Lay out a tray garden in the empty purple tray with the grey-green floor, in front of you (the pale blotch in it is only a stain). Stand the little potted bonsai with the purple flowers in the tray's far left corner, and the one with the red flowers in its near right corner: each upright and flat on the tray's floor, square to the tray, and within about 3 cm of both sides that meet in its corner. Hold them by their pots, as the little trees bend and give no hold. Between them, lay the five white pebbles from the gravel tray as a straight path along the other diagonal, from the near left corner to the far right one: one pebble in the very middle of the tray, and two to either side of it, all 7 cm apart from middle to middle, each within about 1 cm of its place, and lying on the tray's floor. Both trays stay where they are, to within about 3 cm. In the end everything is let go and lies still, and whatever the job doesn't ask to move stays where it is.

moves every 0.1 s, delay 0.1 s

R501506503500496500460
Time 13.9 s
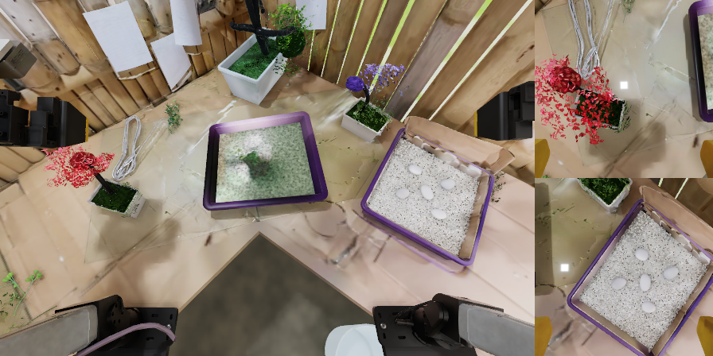C561 R590561308500587549600499502094 L415565308502588548600499498094

R503511505500493500460
R505523510500485501476
R506530514501478501493
R506542519500469502500
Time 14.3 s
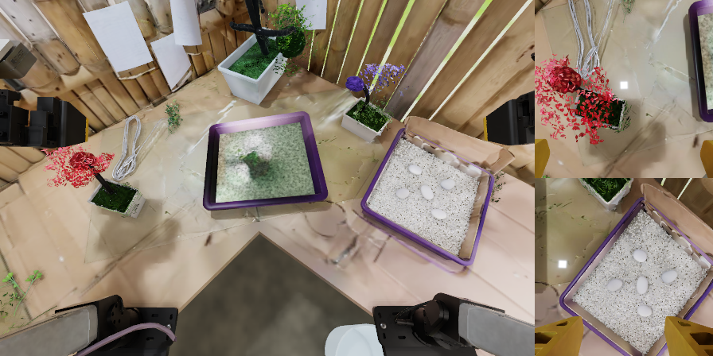C561 R593567310497588548600498509050 L415565308502588548600499498094

R506549523500461502500
R506555526501456503500
R505556527502454503500
R504554526504453503500
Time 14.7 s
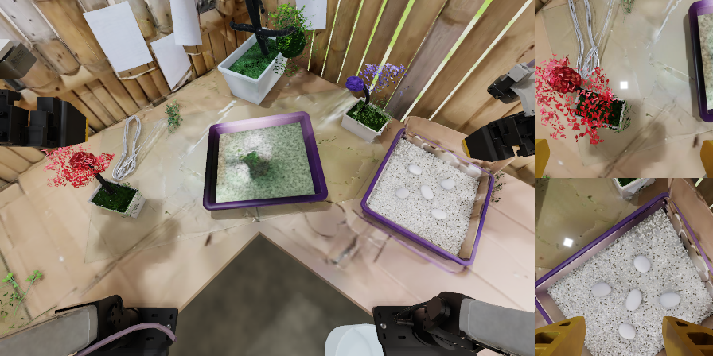C561 R598585317481590540591501540049 L415565308502588548600499498094

R505552526505453503500
R506550525506455503500
R507545526508457502500
R504534525510468501500
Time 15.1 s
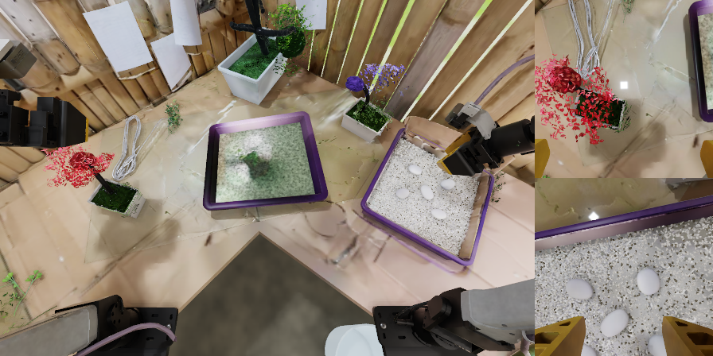C561 R601607324462590522565509575049 L415565308502588548600499498094

R501528521511478501500
R498519517509488501500
R494516510506494502500
R493511504503497503500
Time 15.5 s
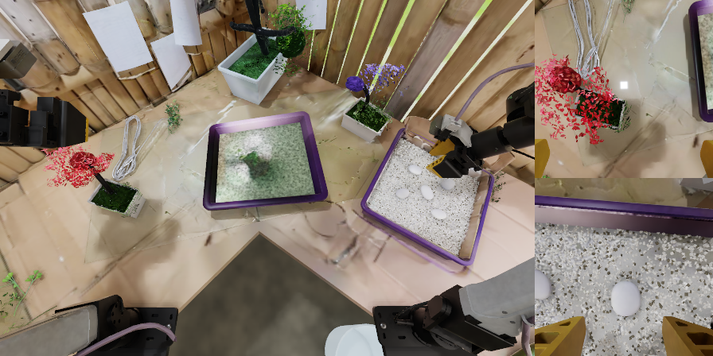C561 R603617329459589520547502588049 L415565308502588548600499498094

R493506501501499504500
R493502502501499504500
R493501503501499504500
R493501503501499504500
R494501503501499504500
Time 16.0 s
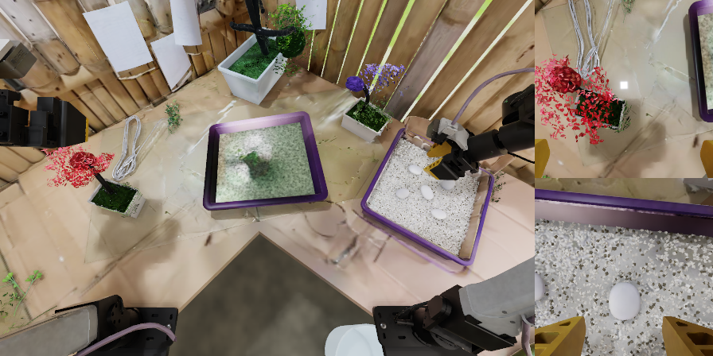C561 R603619329458589521546501589049 L415565308502588548600499498094

R495501503501499503500
R496501502
R497500502
R498500501
